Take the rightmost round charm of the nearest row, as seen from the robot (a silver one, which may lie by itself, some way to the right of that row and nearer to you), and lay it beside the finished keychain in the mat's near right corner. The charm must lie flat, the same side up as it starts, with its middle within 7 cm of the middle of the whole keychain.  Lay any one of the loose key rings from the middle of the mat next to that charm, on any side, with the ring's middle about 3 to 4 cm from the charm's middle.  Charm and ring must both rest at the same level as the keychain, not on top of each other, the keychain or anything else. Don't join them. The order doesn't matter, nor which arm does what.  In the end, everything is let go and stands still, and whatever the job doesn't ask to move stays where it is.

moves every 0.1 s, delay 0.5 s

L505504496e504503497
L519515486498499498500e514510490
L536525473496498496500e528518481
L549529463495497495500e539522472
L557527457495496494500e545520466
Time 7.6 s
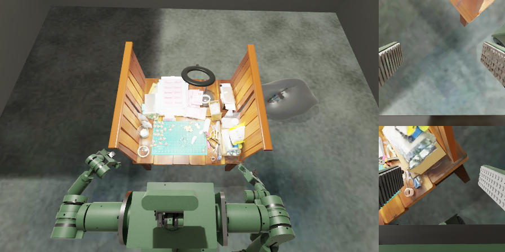C566 R603820315499582557578536449085e587773196 L382825331498597525573518434087e350777251

L559520457496496493500e547516463
L555512462497496493500e545511465
L544505471498495494500e537506473
L526501484499497497500e521502485
L510500494e508501495
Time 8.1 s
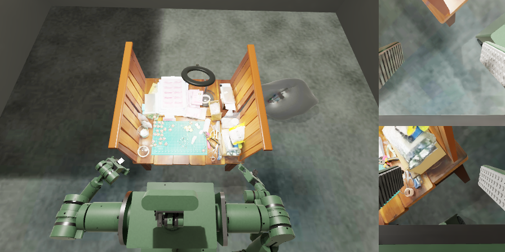C566 R603820315499582557578536449085e587773196 L402837316504598519577510436086e362783242

L502500499
hold
hold
hold
L502501502e501500501
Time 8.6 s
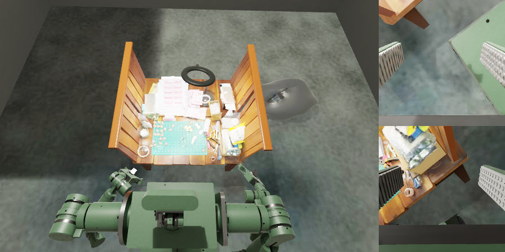C566 R603820315499582557578536449085e587773196 L420840303510598517581502441086e379787230

L506504508e503501505
L511508516501499500500e505502511
L516511524502498500500e508503516
L520514530503498500500e511503521
L523516536503497500500e513503526
L526517540502497500500e515502531
L529517545503497499500e517501535
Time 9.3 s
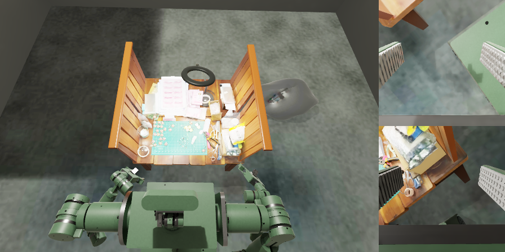C566 R603820315499582557578536449085e587773196 L422842306510598517581502441086e380788233

L529517547503496499500e518498536
L529516547502496499500e519496538
L530515548502496499500e520493539
L529513548502496498500e520491539
L527510546502496498500e519489537
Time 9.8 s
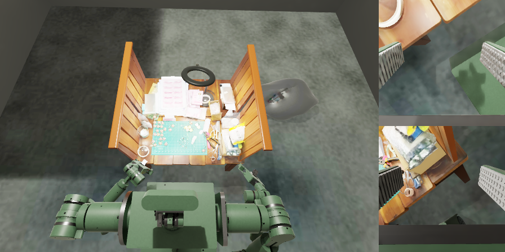C566 R603820315499582557578536449085e587773196 L435851324510597522584504445086e387789246

L525508542502495498500e518487535
L523506538501495498500e517486532
L520504534501496498500e516485530
L517501530501496498500e513486525
L514501524501497499500e512486522
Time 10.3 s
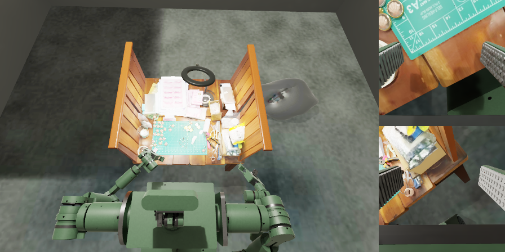C566 R603820315499582557578536449085e587773196 L452860352511596527588503453086e398785268

L511500520501497499500e510488517
L507500514e508491512
L504499508e504495507
L502499503e501498503
hold
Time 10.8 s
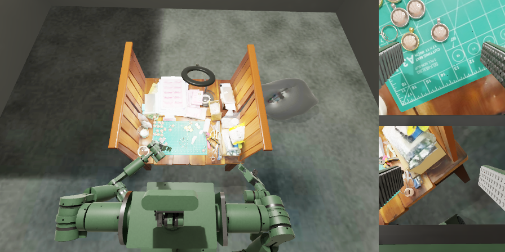C566 R603820315499582557578536449085e587773196 L463863369512595530592501460086e406778282

hold
hold
hold
R497502501e500501501
R490506506500498501500e499503505
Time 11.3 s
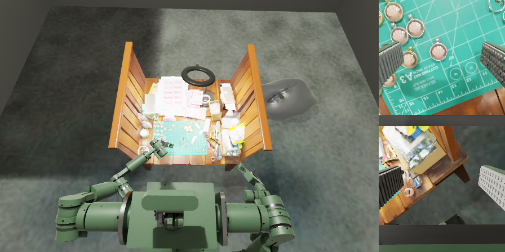C566 R603820315499582557578536449085e586774197 L465862373512595530592501462086e409775287

R479511511499496502500e497507511
R469516517499494502500e496509515
R459520522500492503500e495510518
R450522525500490503500e493511522
R442524528499489503500e492513528
R435524529499487503500e492513533
R430523529500486502500e491512534
R426522529500485501500e490510537
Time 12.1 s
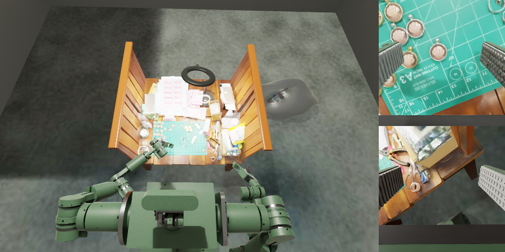C566 R590827322491582556581539456085e585777204 L465862373512595530592501462086e409775287

R424521526500484500500e489509541
R425519525500483499500e489507542
R428518522500482497500e488504544
R435516519502483496500e488501542
R441516517502484495500e489498541
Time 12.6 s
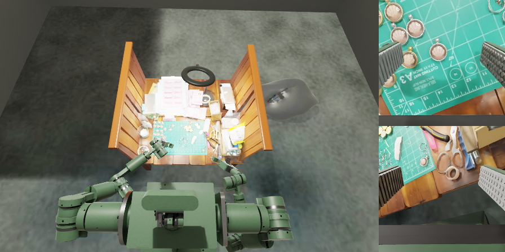C566 R554840337474583550588542477085e580783220 L465862373512595530592501462086e409775287

R448517516502484493500e488496543
R457516516502485491500e488493542
R466515516502486490500e489491540
R476513518503488491500e490490536
R485514517503489490500e491489533
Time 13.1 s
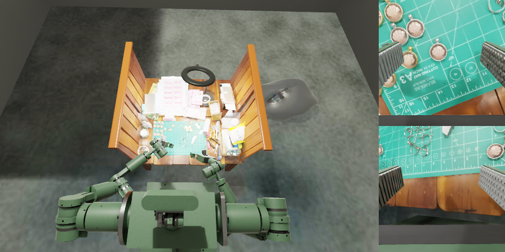C566 R516851348464584541593536507085e574784242 L465862373512595530592501462086e409775287

R492512518503490490500e491488530
R498510519503492490500e491488526
R502508518503494491500e493488522
R505506516503495492500e495490518
R506503514502496494500e495491514
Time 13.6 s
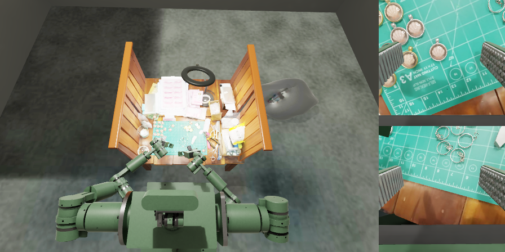C566 R500860357470588536593519531085e569780262 L465862373512595530592501462086e409775287

R505502511501498496500e496494510
R502501507e498496506
R501500503e500499502
hold
hold
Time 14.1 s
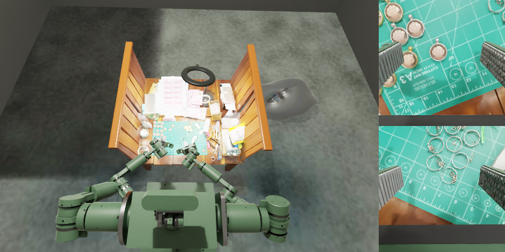C566 R501864366480591537590503543085e565774274 L465862373512595530592501462086e409775287

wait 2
R500501500501500499494 L499502502498500500494
R500502501501500499494 L497504504497500501494
R500503501500500500487 L498505505497500502487
R500503501500500500487e506499507 L499506503496500501487
R500503501500500500487e507499508 L499504502497500501487
R501503501500500500487 L500504501498500501487
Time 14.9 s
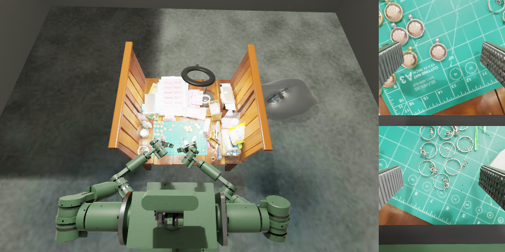C566 R502864368482591538590500543084e565773276 L465863373512595529592500462086e410774288

R500503500500500500487 L500505500498500501487
R500502500500500500487 L500503500499500501487
R500502500500500500487 L500503501500500500487
R500503501500500500488 L500504500500500500488
R500502501500500500493e505499506 L500502500500500500492
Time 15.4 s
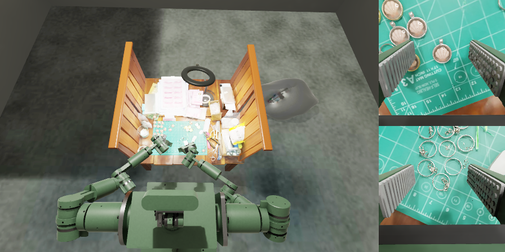C566 R501866368482591538590500543060e566772278 L464866374509597523592500462061e412769293

R500502500e506499506 L500502500
R501502501 L500502500
R500501500500500500494 L500501500500500500494
R500500500500500500494 L500500500500500500494
R500500500500500500487 L500500500500500500487
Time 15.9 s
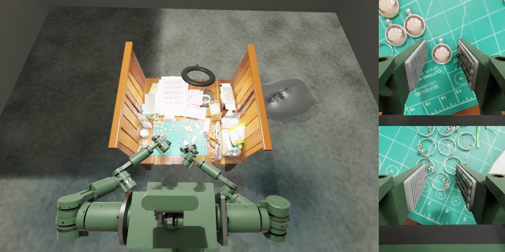C566 R501867368481591538590500543034e566772279 L464868374509597522592500462035e414768294

R500500500500500500487 L500500500500500500487
R500500500500500500487 L499500500500500500487
R500500500500500500490 L499500500500500500487
R500500500500500500490 L500501500500500500494
R500500500500500500494 L500501500500500500494
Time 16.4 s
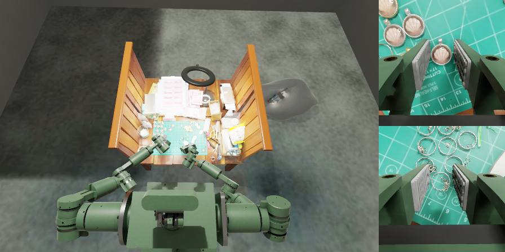C566 R501868368482591538590500543025e567772280 L464868374509597522592500462026e414768294

R500500500500500500494 L500500500500500500494
R500499500500500500494 L500499500500500500504
R500497500500500500504 L500497500
R500495500 L500495500
R500493500 L500494500
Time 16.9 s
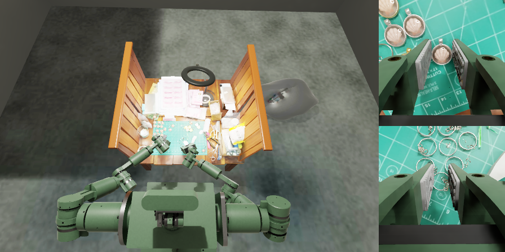C566 R501867368481591538590500544018e567772280 L464868374509597522592500462025e414768294

R500493500 L500494499
R500493501 L500493499
R500496501e505499505 L500496500
Re504499504
hold
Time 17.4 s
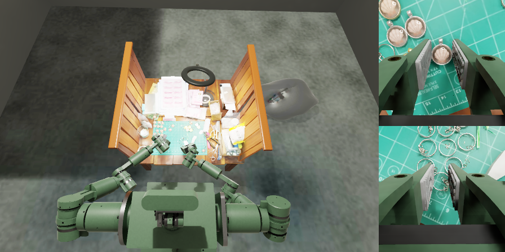C566 R501866368482591538590500543018e567772280 L464867374509597522593500462025e413768294

hold
hold
R503500498 L503500499
R506501497 L507500499501502499500
R509502496 L510499498502503498500
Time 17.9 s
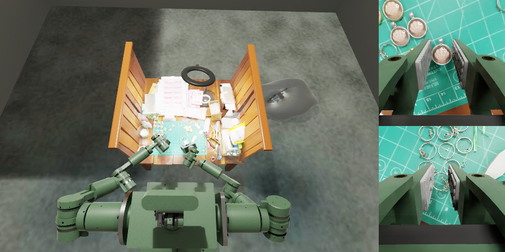C566 R502864368482591538590500543018e569772280 L464864374509597522593500462025e413769293

R511501495 L511500497502502498500
R512501494 L513500496503502498500
R513501494 L514499496503503498500
R513501494 L513500496502503499500
R513502494 L513500497502503499500
R513501494e517505498 L513499496503503498500
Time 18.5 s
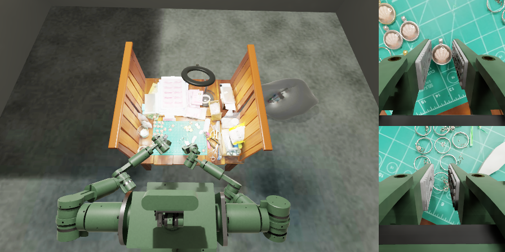C566 R505864366481591538590500544018e573774279 L468864373512596524591499459025e413770292

R513501494e518504499 L513499496503503498500
R513501494 L513501496502503498500
R512501494 L514500497502503498500
R511502495 L514499497503503498500
R510503495 L513499496503503498500
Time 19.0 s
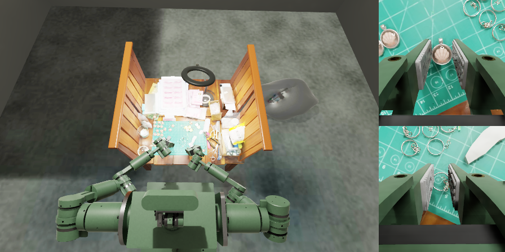C566 R512865363481591538590500544018e580778275 L475864372516594529589499454025e414772289

R507504496 L513500496502502498500
R505505498 L513500496502502498500
R503505499e506499503 L513500496503503498500
R501504500e505498505 L513500496503503498500
R501501501500500500519 L513500496502503499500
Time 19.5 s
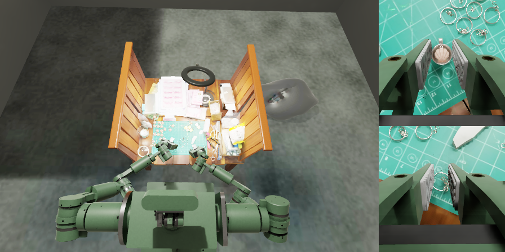C566 R518865360481591538590500543018e586780273 L482863370522592532586498449025e414774286

R501500500500500500519 L513500497502503499500
R500500500500500500515 L514499497503503498500
L513500496503503498500
R501496500 L513500496502503498500
R502493500 L513500496502503498500
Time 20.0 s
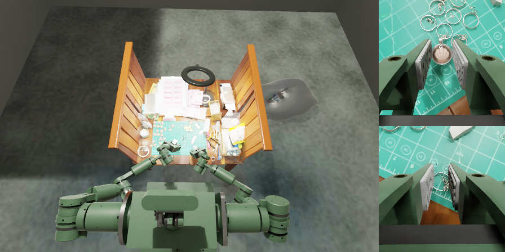C566 R519867359481591538590500544020e589780273 L490863368526590535583497445025e414776283

R505492499 L513500497503503498500
R508490498 L513500496503503498500
R510492498 L513500496502502498500
R511494498 L513500496502502498500
R512494497e516500501 L514500496503503498500
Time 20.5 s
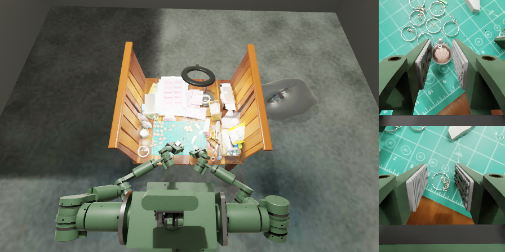C566 R519866359481591538590500544034e590780273 L497863367532587538580497440025e415776281

R512494497e516499502 L513501496502503499500
R513495498 L513501496502503499500
R512495498 L513499497503503498500e507501492
R513495498 L513500496503503498500e507501492
R513496497 L514501496502502498500
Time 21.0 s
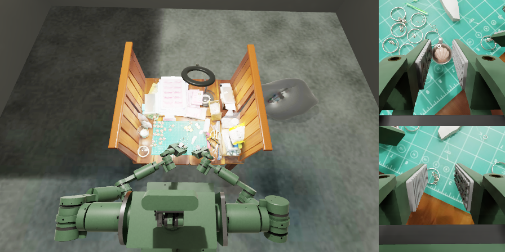C566 R524862358481591538590500544034e595781272 L504863365537583541576498435025e416777279

R512496497 L513501497502502498500
R512496498 L513500497502503498500
R512496498e516497502 L513500496502503498500
R512496497e517497502 L513500496503503498500
R513496498 L513501496503503498500
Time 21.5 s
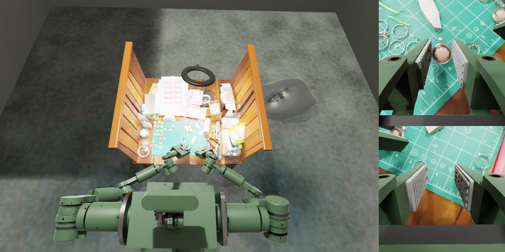C566 R531859357481591538590500544034e602781271 L511863363542580543573498431025e419777277

R512496498 L513501496502503499500
R511496498 L513500496502502499500
R511497498 L514500497503502498500
R510497497 L513502496502502498500
R510497497e513496502 L512502497
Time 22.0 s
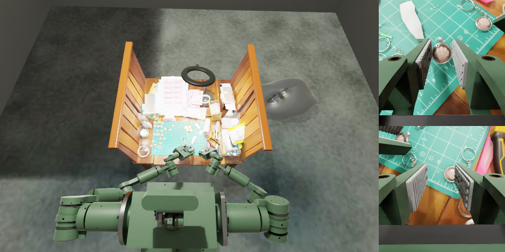C566 R538857355481591538590500544034e609780270 L519863361548576544569499427025e421777276

R509497498e514495503 L511503498
R510496499 L510503498
R509496499 L507504498
R508497499 L504505499
R508496498 L502505500
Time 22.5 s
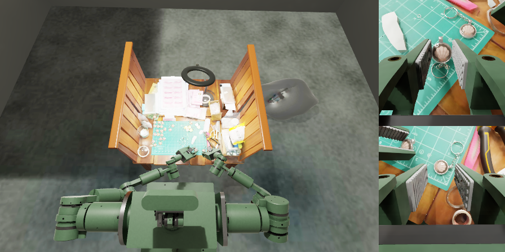C566 R543855354481591538590500544034e614780269 L526863359551573545566500425025e424776275

R509496498 L501503500
R508497498 L500501500500500500514
R508496498e512495502 L500500500500500500512
R508496498e512494503 L500500500500500500509
R509495499 Le496500504
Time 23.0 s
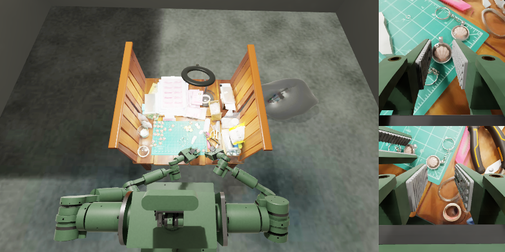C566 R548853353481591538590500544034e619778268 L529866359551573545566500425025e429773276

R505497499 Le496500504
R504497499 L499497500
R506495499 L499493500
R507494499 L499491499500500500525
R507494499 L500490499500500500525
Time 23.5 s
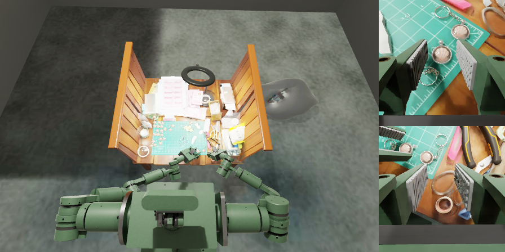C566 R552850352481591538590500544034e624776268 L529866359551573545566500425035e429773277

R506494499e509494503 L499490498500500500518
R505493499e509494504 L498490497
R504491500 L497492497
R502491500 L497493497
R501495500 L498496498e500503492
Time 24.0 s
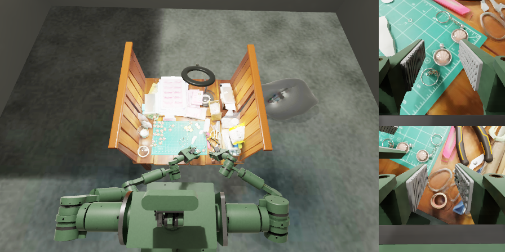C566 R555848351481591538590500544034e627775268 L529862359551573545566500425057e426774277

Le503501494
hold
hold
hold
hold
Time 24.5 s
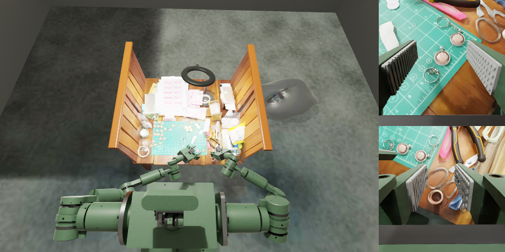C566 R557844351481591538590500544034e629774268 L527858358551573545566501425059e423776275

hold
hold
hold
hold
hold
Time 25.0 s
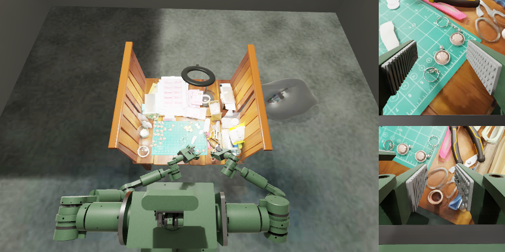C566 R557844351481591538590500544034e629774268 L527858357551573545566500425059e424777273

hold
hold
hold
hold
hold
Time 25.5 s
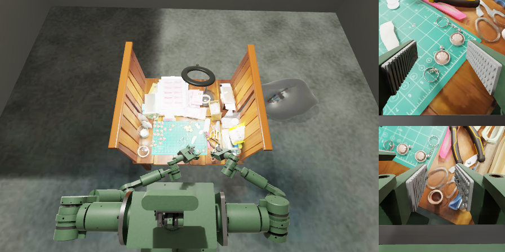C566 R557844351481591538590500544034e629774268 L527858357551573545566500425059e424777273

done
